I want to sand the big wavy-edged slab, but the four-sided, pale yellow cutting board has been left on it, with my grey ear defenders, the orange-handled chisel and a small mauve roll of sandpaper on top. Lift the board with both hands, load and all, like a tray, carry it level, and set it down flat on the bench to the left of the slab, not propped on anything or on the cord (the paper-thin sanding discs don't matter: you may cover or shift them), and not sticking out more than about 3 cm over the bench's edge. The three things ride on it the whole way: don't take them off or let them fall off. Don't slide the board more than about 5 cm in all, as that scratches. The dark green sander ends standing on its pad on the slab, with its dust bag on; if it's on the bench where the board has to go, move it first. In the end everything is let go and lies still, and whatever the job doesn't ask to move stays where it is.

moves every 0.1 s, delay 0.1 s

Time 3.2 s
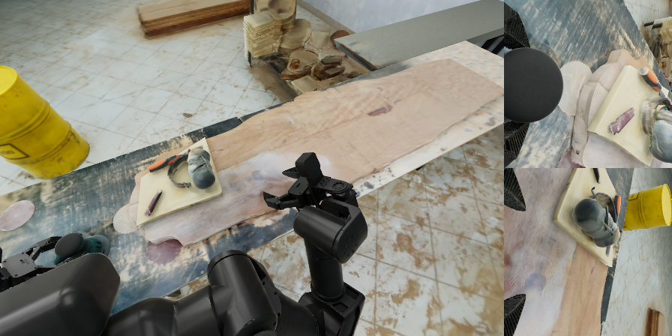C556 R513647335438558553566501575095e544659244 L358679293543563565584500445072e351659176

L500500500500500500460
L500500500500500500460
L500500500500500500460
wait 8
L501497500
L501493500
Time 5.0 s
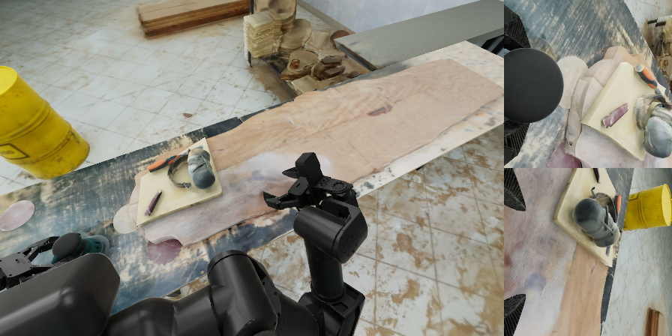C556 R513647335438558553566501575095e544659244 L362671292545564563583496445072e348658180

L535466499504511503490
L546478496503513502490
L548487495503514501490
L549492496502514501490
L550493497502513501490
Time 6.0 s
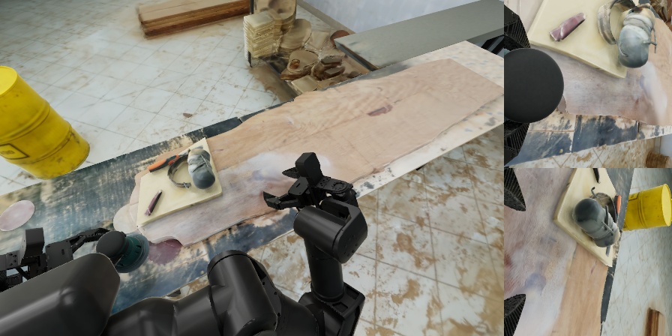C556 R513647335438558553566501575095e544659244 L407663290566564540554498416072e343657202

L548493518503514500490
L546493521503514500490e502491550
L544492523503513500490e504488550
L543493525503512500490
L544493525503511500490
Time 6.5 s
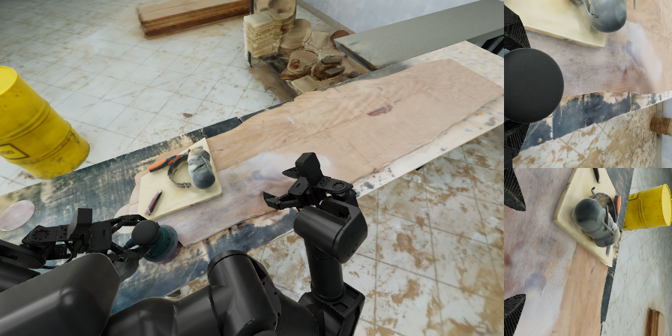C556 R513647335438558553566501575095e544659244 L429664299573563525535497406072e346655224

L542493523503507500490
L538492523503503500490
L532495519503501500490
L528498516503501500490
L519504511
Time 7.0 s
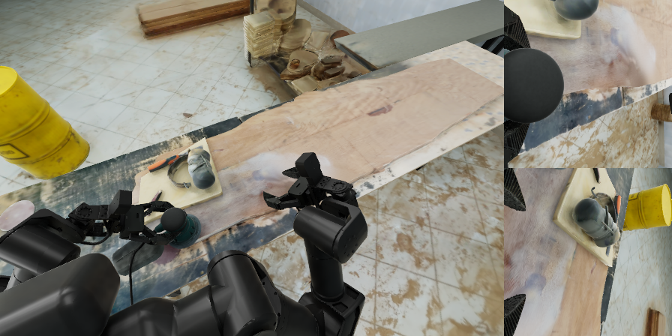C556 R513647335438558553566501575095e544659244 L446665308574564522530498405072e354654239

L513506508
L507505505
L505501503
L504499502502501499490
L502500502
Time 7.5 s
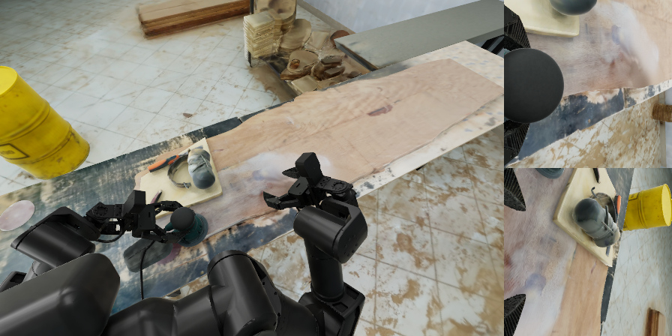C556 R513647335438558553566501575095e544659244 L449670309574564522529499404072e357655240

L501499502e495497499
L500499502e495497499
L500499502
L500499502
L500499502
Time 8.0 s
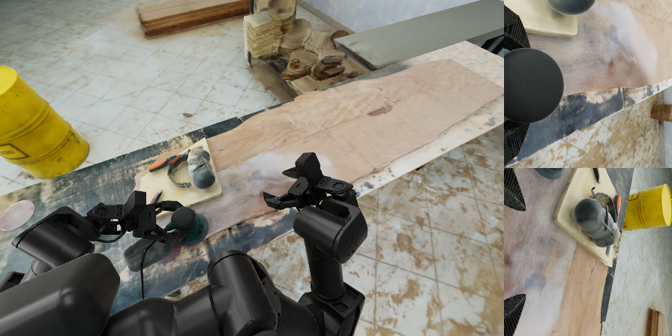C556 R513647335438558553566501575095e544659244 L450670309574563522529499404072e356655240

L500499502
L500499502
L500499502
R500500500500500500460 L500499502501500500523
R500500500500500500460 L500499502501500500523
R500500500500500500460 L500499502501500500521
R500500500500500500460 L499499501501500500511
R500500500500500500468
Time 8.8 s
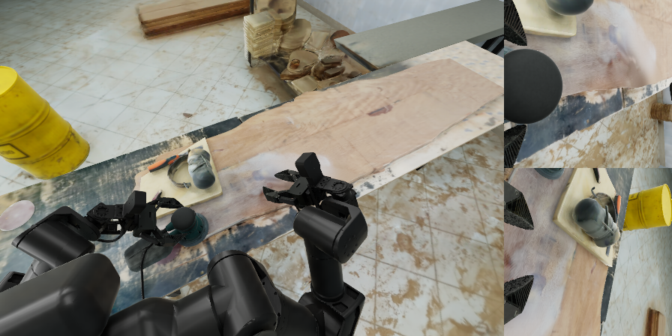C556 R513647335438558553566501575049e544659244 L450669310574563522528500404094e356655240

R500500500500500500478
R500500500500500500489
hold
hold
hold
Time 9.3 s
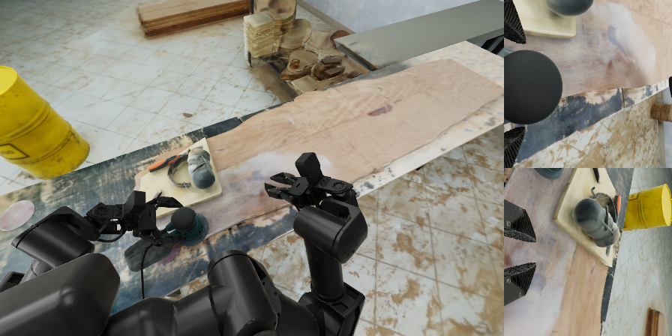C556 R513647335438558553566501575027e544659244 L450669310574563522529500404095e356655240

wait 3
L499494500
L498488500
L496473499
Re507493493 L495461499
R497502504e508492495 L479457507499497499500
R496505507 L463460512496493499500
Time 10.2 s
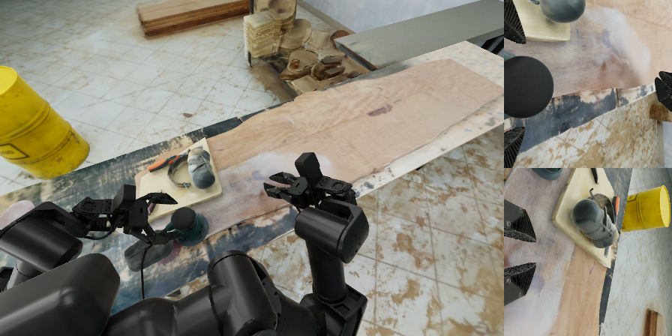C556 R513647336439558554566501575027e546657246 L445657309574563522530499405095e354650244

R484510517493498500500 L448479520494489500500
R476514526487496501500 L442495524493488500500
R468516534483493501500 L439507524491488500466e473482487
R465518538480492501500 L439507524491488500466e474481488
R464518540479492501500e521446570 L437507526492487500470
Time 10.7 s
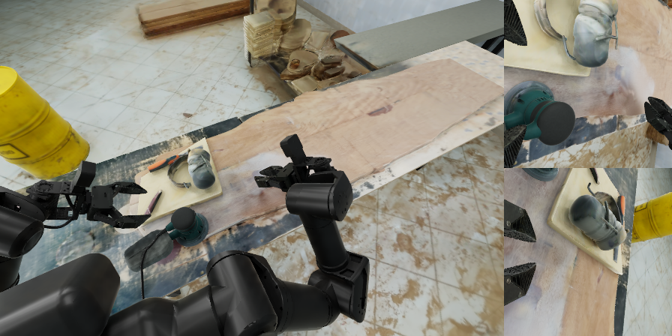C556 R503655346434566537562518577027e552649261 L421653319570566527545487412084e346642243

R466517541479493500500e513441569 L439507524492488499484
R462518541476493500500e499440576 L438508524491488500500
R462517542476493500500e484443578 L438508524491488500500
R463514536480495500500 L450517526492488500500
R461513530481495501500e460467561 L461528528492488500500
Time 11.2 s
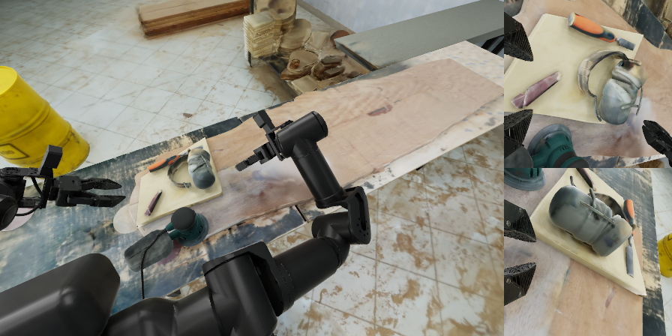C556 R484667363431572500551549571027e551628295 L388658332564570532564475428061e338634241

R461510522483495501500e458476551 L484533522493491500500
R464507518486496500500e458482543 L500532518494493500500
R472502512491497501500e468488529 L508523510496496499500
R480497506496498501500 L507517506497498499500
R492497503 L504508503e501499503
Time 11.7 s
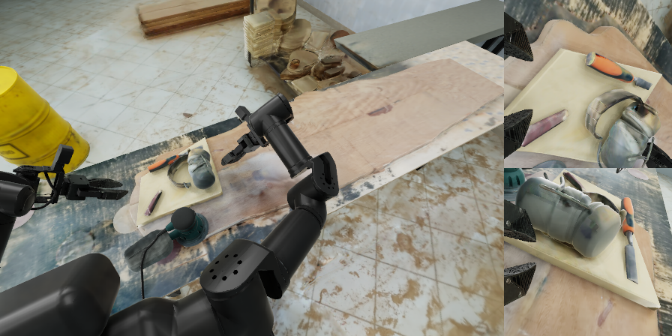C556 R471671369431570481547563562027e537620312 L384671340560573533572469438061e342635245

R494499500 L502503501
R498499500
R498500499
hold
hold
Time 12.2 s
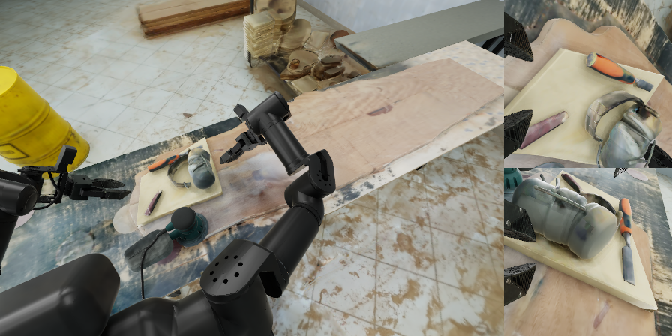C556 R470671369431570481546563562027e536620313 L385672340561573533572468438061e342634245

hold
hold
hold
hold
R498503500500499501500 L503503501
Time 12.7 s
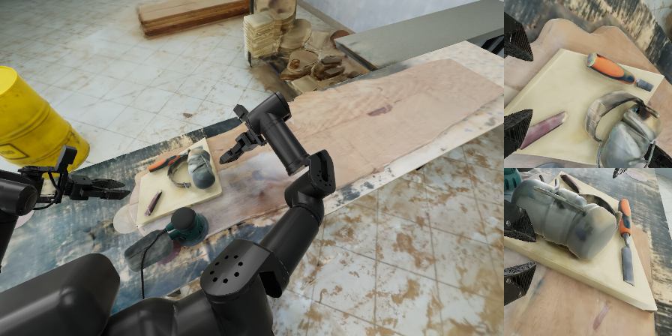C556 R470671369431569481546564562027e535620313 L385672340561573533572468438061e342635245

R496505499500498501500 L505506502
R491512497500495500500 L511514504
R487517496500493500500 L515520505
R485519495500493500500 L516523504
R486519496500493500500 L514523503
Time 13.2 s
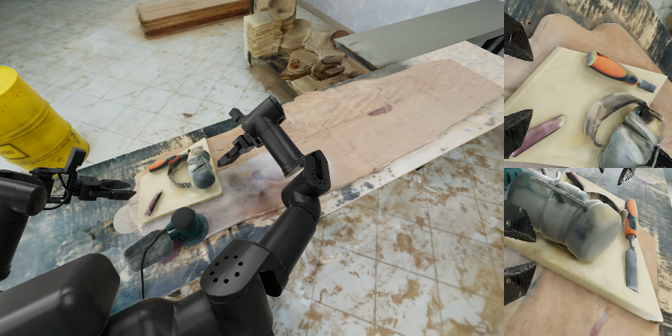C556 R466677368432569475541563566027e533622314 L389678343560573533572469438061e345638246

R488515497500495500500 L510520502
R491511497 L507516500
R495506499 L504510500
R497505499 L504507500
R497504499e500496501 L503505500e499498501
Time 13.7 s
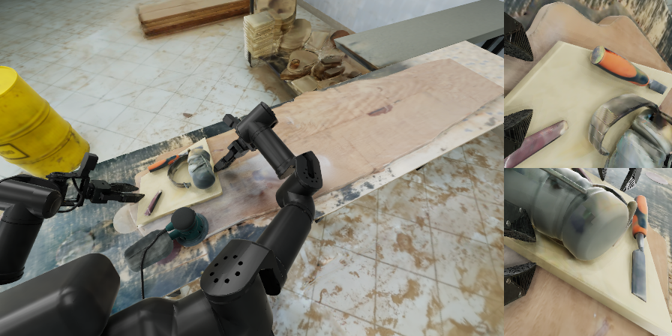C556 R462682367433569472538563568027e530624315 L392684343561572533572468438061e347641246

R497504499e500496501 L503506500e498497500
R500503500 L500508499
R499504500 L500509499
R499504500 L499509498
R499503500 L499509497
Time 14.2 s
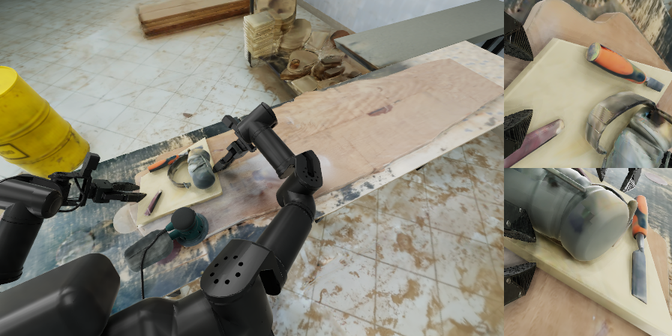C556 R461683367433569473537564567027e530623315 L393684344561572533571469437062e347640246

R499503499 L499509497
R499503499 L499509497
R499503499 L499509497
R499503499 L499509497
R499503499 L499509497
R499503499 L499509497
R500501499 L502504497
R501499499500499500500 L506499498
R494498497499498501500 L510498498500501500500
R488496494 L513497498502502499500
R485496494499498502500 L513497499503503499500
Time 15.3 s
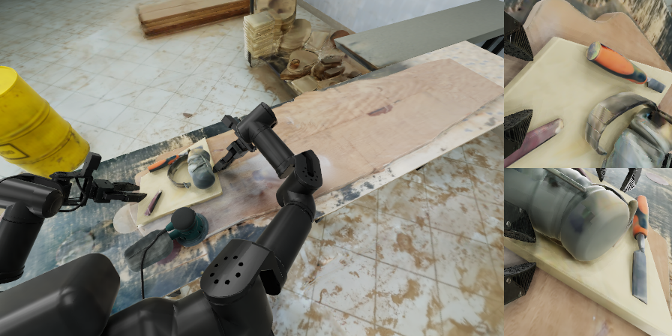C556 R461682367433569472538564567027e530623315 L394684344560573534572470438062e347641246

R483494492500497504500 L517496498503504498500
R481493491499496505500 L520494497504504498500
R480491489499495505500 L523492497505505497500
R478489488498495506500 L526491497505506496500
R478488488498495506500 L526489497504506496507
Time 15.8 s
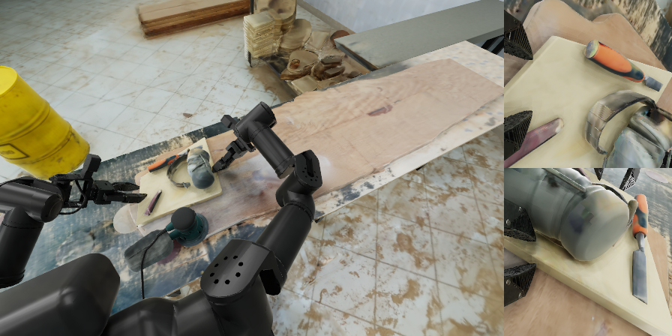C556 R461682367434570473538563567030e530623315 L394684344559572537573473437064e347642244

R477486488498495507500 L527487498504506496500
R477483489499495507500e498494503 L527484498503506496500
R477480489499495507500e498493503 L527481499503506496500e499495504
R478474489498495507507 L527476499503507496500e499492506
R478469490498495508500 L527470499503507495500
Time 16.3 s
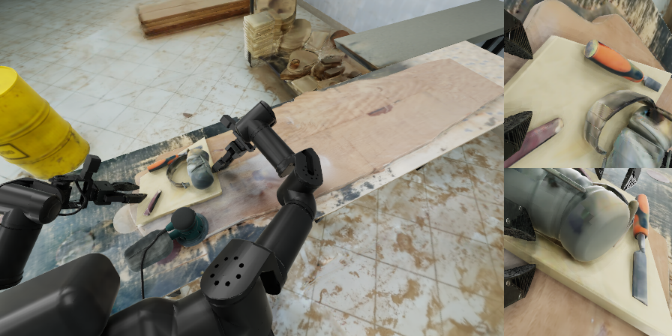C556 R461682366434570473539563567031e530621316 L394683344558572538573475436065e346642244

R477465490499495508500 L527467498503506494500
R478465490499495507500 L528466497503507494500
R479472490499496507500 L529472498503507495500
R480478490499495507500 L529478498503507495500
R480483490499495507500 L530483497503507495500
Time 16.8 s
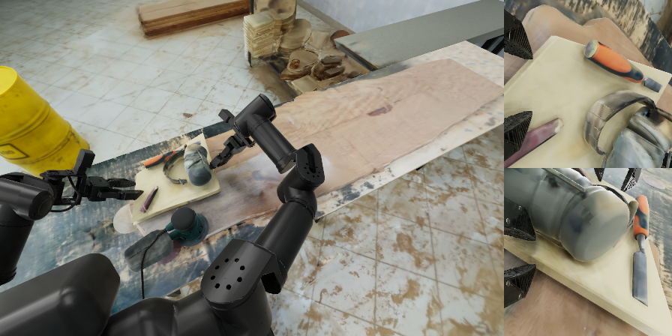C556 R460675366434570472538563568031e530619316 L393677345558572538573475437065e345639245

R480484490499495507500 L531484497503507495500
R480484490499496507500 L531484497503507495500
R480484490499496507500 L531484497503507494500
R480484490498495507500 L530484497503507494500
R480484490498495507500 L530484497503507495500
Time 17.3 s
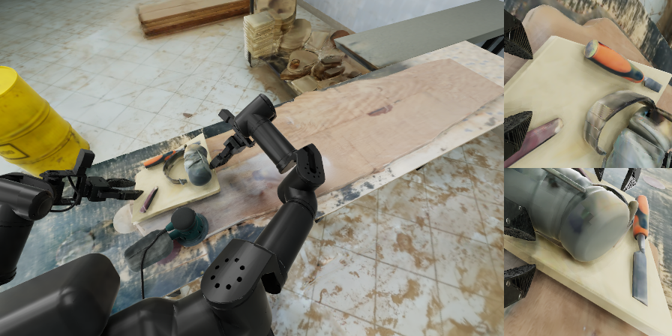C556 R460675366434570473538563568031e530619316 L393678344558572539573475437065e345639245

R480484490499496507500 L530483498503507495500
R480484490499496507500 L530483498503507495500
R480484489498495507500 L530484498503507495500
R480484489498495507500 L530484498503507495500
R480483490499495507500 L530484498503507495500
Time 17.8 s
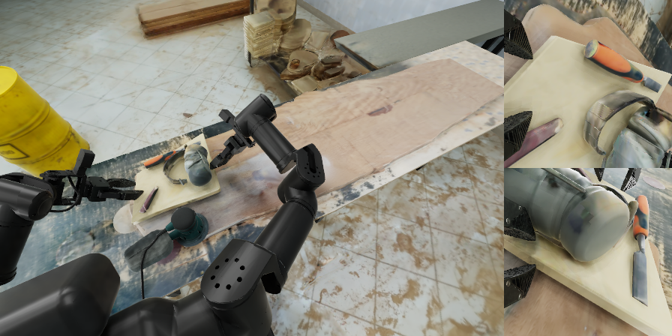C556 R460675366434569472538563567031e530619316 L393677344558572539573475437065e345639245

R479483491499495507500 L530484498503507495500
R479483491499495507500 L530484498503507495500
R477482488499495507500 L528484495503507495500
R475481486499495506500 L526484493503507495500
R469481482499495507500 L521484489503507495500
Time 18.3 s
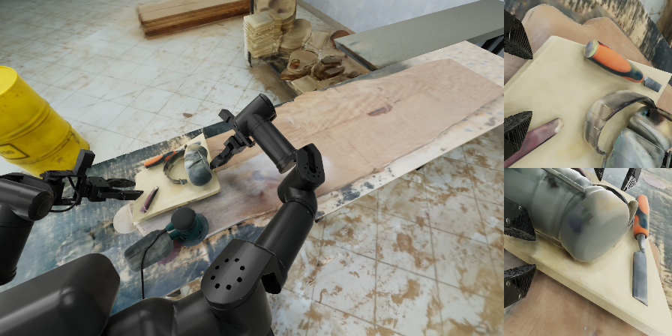C556 R460675366434570473539562568031e530619316 L393677344558572539573475436065e344639244

R465481480498494508500 L516484487502506495500
R459481477498493508500 L510484484502505495500
R456481475498493507500 L507484482502505495500
R450480472498493507500 L501484478502505495500
R447481470498493508500e485504506 L497484476502505495500
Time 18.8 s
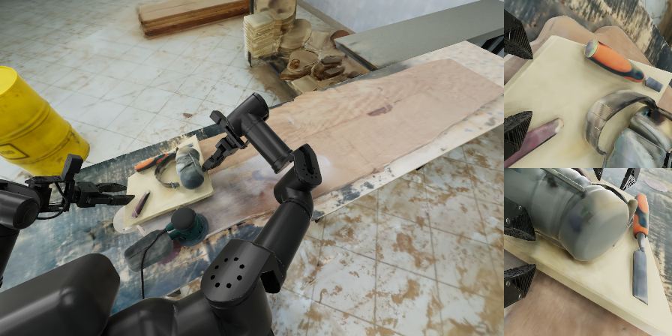C556 R452674362435571472538562568031e527621317 L386676338557572540575475438065e340639238

R441481467498492508500e481506506 L492485473503505495500
R440480466499492508500 L491485472503505495500
R436478465499492508500 L487487471502504495500
R436478463498493509500 L486488471502504495500
R438478463497493508500 L488488471503504495500
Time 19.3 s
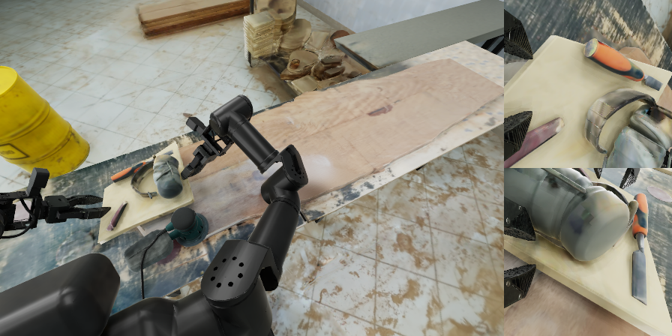C556 R430674351436571470535562571031e518625319 L365676324555572542577475442065e331636221

R438478463497493508500 L489488471503505495500
R438478462497493507500 L488488471503505495500
R438478461496494507500 L488489472502504494500
R439477461496494508500 L489489473502504494500
R439477460496493508500 L488489473502504494500
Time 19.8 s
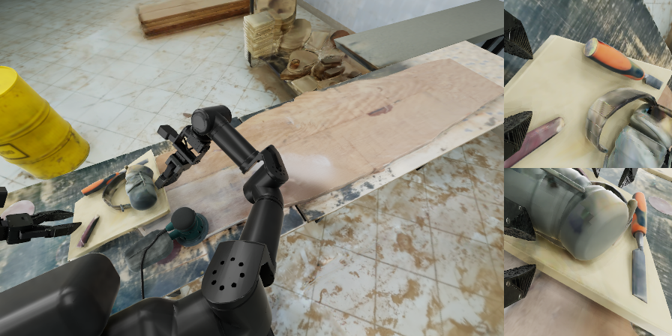C556 R409674341437571468532562572031e505627321 L346676310553572544580476445065e325631204

R439476458496494508500e470497503 L486490474503505495500
R438475457496496507500e474494503 L484490476503505495500
R440475458496497507500 L484491478502506494500
R440476458496496507500 L484491479502506495500e500496487
R439475457496496507500 L483491479503506495500e501498489
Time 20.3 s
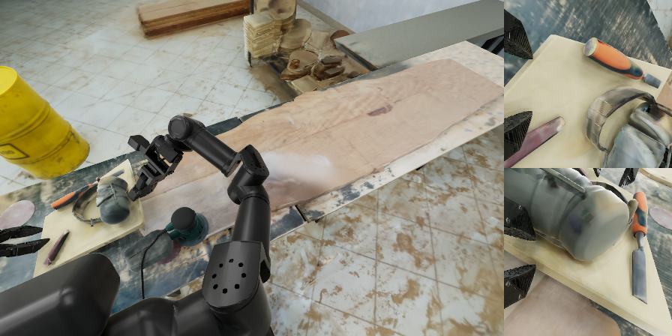C556 R389674328438571466531562572032e493627322 L326675297553572544580475445065e323624193

R439474456496497507500e469495499 L482491480503505495500
R440474455495497508500e470494498 L481492480503505495500
R443474456496497507500 L483492482503506495500
R447480458496497507500 L487499485503505495500
R451487461495497507500 L490506489503505496500
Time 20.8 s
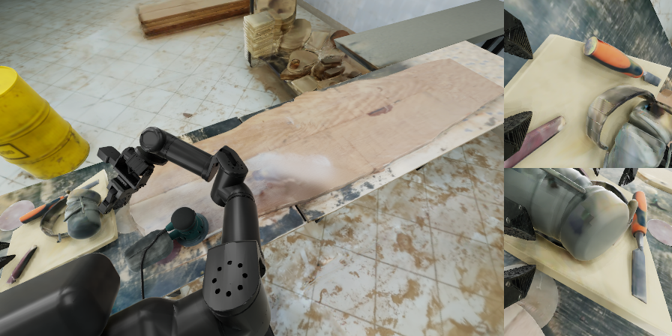C556 R369675317438571466531562572032e481628320 L306676285553572545580476445065e323623189

R462496467495497507500 L502514495503505495500
R470501472495497507500 L511519502503505495500
R478501478495497506500 L519519506503506495500
R481499479495498506500e495502498 L521516508503506495500
R482494481496498507500e498500499 L521511509503505495500
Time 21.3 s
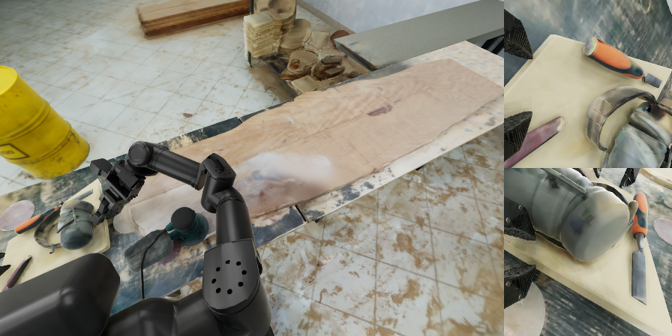C556 R363686312438571465531562572032e475631317 L300687281553572545580475446065e324626190

R483490483496498507500 L521507510503505495500
R483484484496498507500 L520503510503505496500
R482482484496498507500 L520500510503505496500
R482481485496498507500 L519498510504505496500
R482481485496498507500 L519498510504505496500
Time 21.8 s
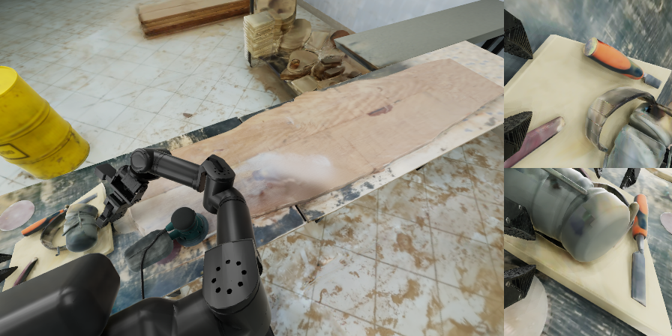C556 R363690312438570465530562572032e476632317 L300692281553572544580474446065e324628192

R482482484496498507500 L519498510503505496500
R483482484496499506500 L519498509503504496500
R484483485497499505500 L517498508502504496500
R486485487497499505500e498494502 L516497507501504496500
R488487488497498505500e499494503 L514498506501504496500
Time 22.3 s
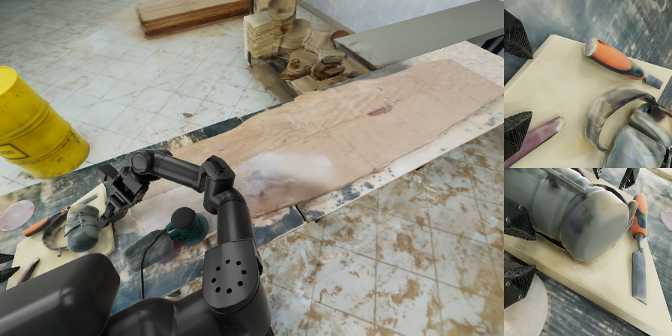C556 R362692312437570465530563572032e476632317 L300693281553573544580474446065e325629193

R492490490498498503500 L514499505500503496500
R492490490498498503500 L514499505500503496500
R491489490498499503500 L515499505501504497500
R491489489498499503500 L515499505502504497500
R491489489498499503500 L515499506502504497500
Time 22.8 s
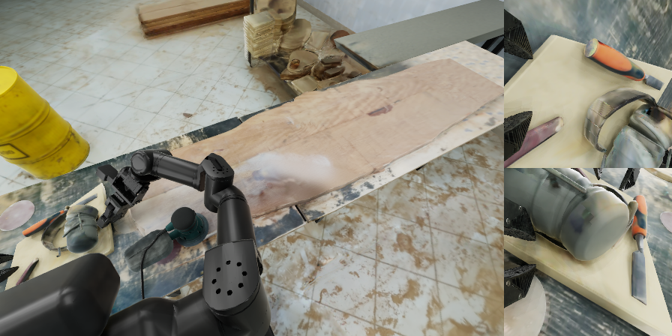C556 R362692312438570465530563572031e476631318 L299693281554573543580473446065e324629194

R491489489497499504500 L515499506501503497500
R491489489497499504500 L515499505501503497500
R491489489497498503500 L515499505501503497500
R491489489498498503500 L515499505501504497500
R491489489498498503500 L515499505502504497500
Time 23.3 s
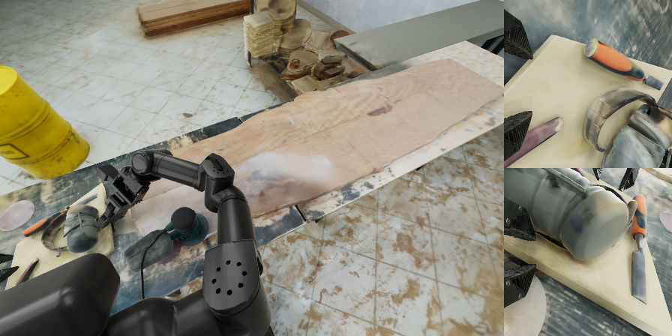C556 R362692312437569465530563572031e476631318 L299693281554573543580473447065e324629194

R493492491499499503500 L511500504500503497500
R496494493 L508501502499502497500
R499496496499499501500 L504502501497501497500
R502498498 L500502499496500498500
R503496499 L499499499
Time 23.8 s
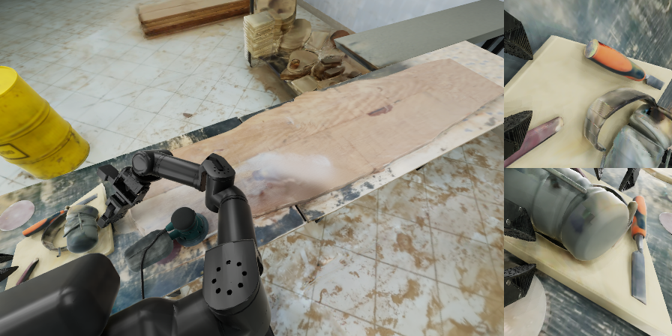C556 R363691312437569464529564572029e477631318 L299693281555573540579469447063e324629196

R503493500 L498496499
R507485503 L494487498
R510479507 L490481496
R512469510501501500540 L486470496500500500533
R513462509501501500540 L485463495500500500533
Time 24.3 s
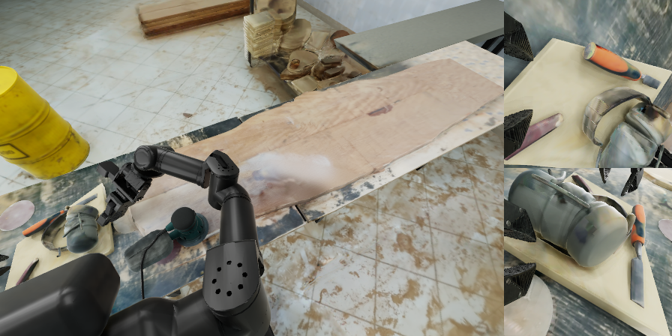C556 R367684312437569463529564571035e480628320 L296686279557573539578467447067e323627198

R513457510501500501540 L484459496501500500527
R513458510501500501540 L484459496501500501511
R511462510501500500528 L486463497e495480504
R510467509501500500518 L488466498e495480504
R507477508501501500507 L491476497
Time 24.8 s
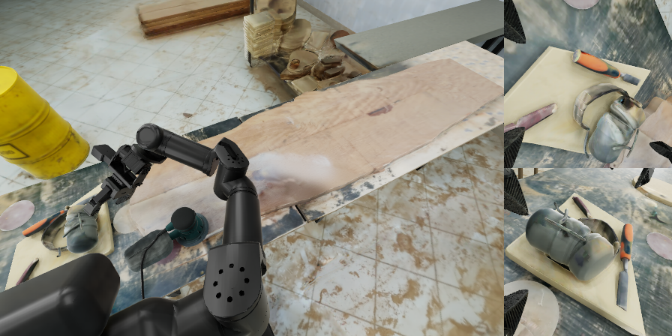C556 R373665315437568463528564571093e485621323 L289668277557572540578468446095e321620200

R505485506 L495484499
R502493502 L498494499
R501497501 L499498499
hold
hold
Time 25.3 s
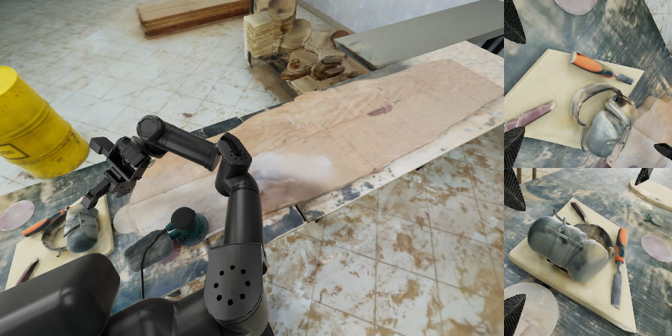C556 R374661317437569464529564571095e486618324 L288664277556572540578469446094e321617201

hold
hold
hold
hold
hold
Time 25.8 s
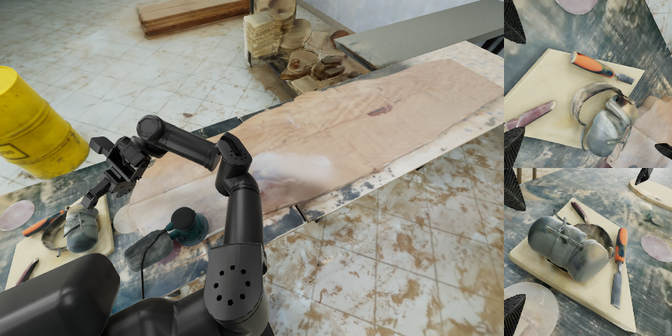C556 R374661317437569464529564571095e486618324 L288664277556573540578469446094e321617201

hold
hold
hold
hold
hold
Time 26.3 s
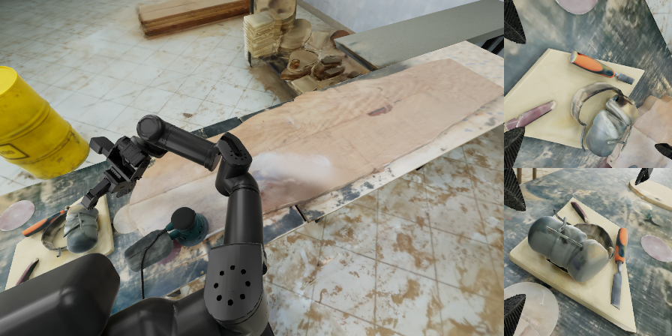C556 R374661317437569464529564571095e486618324 L288664277556573540578469446094e321617201

done
